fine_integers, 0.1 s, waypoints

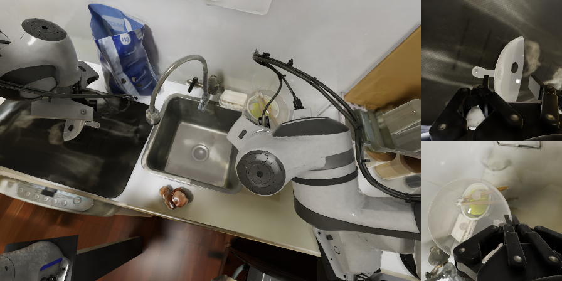R 290 -236 356, 48 -42 -77, -87 -9 -49, 7. L 455 390 272, -3 34 -94, -1 94 34, 70. Camera 73 2 885, 38 -10 -92, -12 -99 6
29008,-23637,35561,-20260,20794,-10425,735,45478,38995,27212,258,-30647,-5373,7019

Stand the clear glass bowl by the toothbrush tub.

29547,-30640,38322,-17785,23321,-10679,0,45443,39003,27196,245,-30645,-5362,6989
